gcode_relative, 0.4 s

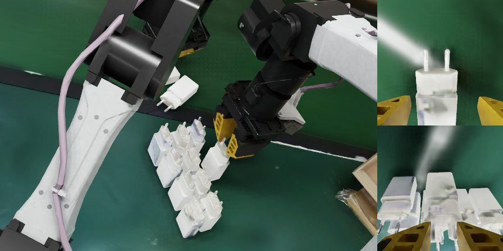R 252 -47 107, -15 15 -98, -88 -47 6, 21. L 473 59 31, 12 7 -99, 59 -81 2, 58. Camera -173 159 704, 58 -18 -79, 6 -96 27

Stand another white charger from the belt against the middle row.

T1 G91 G1 X0.6 Y6.1 Z-6.0 A0.0 B0.0 C0.0 S0.0
T2 G91 G1 X0.0 Y0.2 Z-2.4 A0.3 B0.2 C0.1 S58.2
